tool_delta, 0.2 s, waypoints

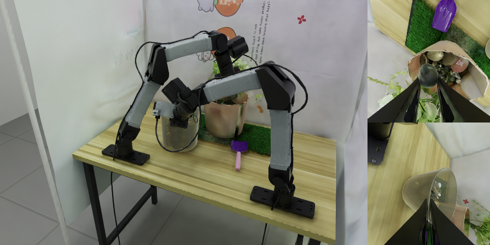R -35 522 1001, -27 65 71, 13 -71 70, 7. L 208 457 1139, 34 92 20, -93 36 -11, 34. Camera 676, 0 47 88, 100 0 0

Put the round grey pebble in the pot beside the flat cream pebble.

R500500500500500500495 L500499510500500500494
